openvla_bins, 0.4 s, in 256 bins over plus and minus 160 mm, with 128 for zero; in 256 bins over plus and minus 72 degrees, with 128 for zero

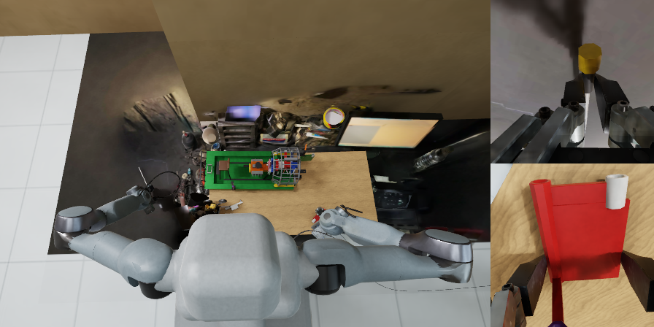R 384 254 1267, 19 11 98, -71 -67 21, 64. L -541 131 1455, -22 -11 97, -87 47 -15, 10. Camera 1460, -1 -29 -96

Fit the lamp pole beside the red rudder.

126 121 110 128 127 131 59 159 97 51 126 134 119 0
